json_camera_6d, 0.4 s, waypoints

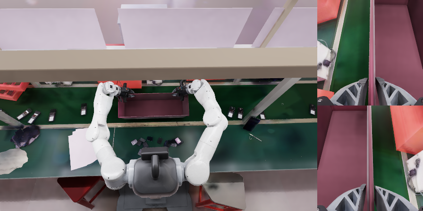R 119 -93 1323, -66 16 73, -3 -98 19, 10. L -196 -85 1317, 62 13 77, 3 98 -19, 10. Camera 1347, 1 -51 -86
{"right": {"position": [0.119, -0.093, 1.323], "rotation": [-0.748, -0.104, -0.655, -0.028, -0.982, 0.188], "gripper": 0.010}, "left": {"position": [-0.196, -0.085, 1.317], "rotation": [0.781, -0.145, -0.608, 0.031, 0.980, -0.195], "gripper": 0.010}}

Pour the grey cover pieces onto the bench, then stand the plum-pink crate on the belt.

{"right": {"position": [0.120, -0.093, 1.332], "rotation": [-0.752, -0.126, -0.647, -0.031, -0.974, 0.226], "gripper": 0.000}, "left": {"position": [-0.196, -0.084, 1.323], "rotation": [0.782, -0.162, -0.602, 0.030, 0.974, -0.223], "gripper": 0.000}}
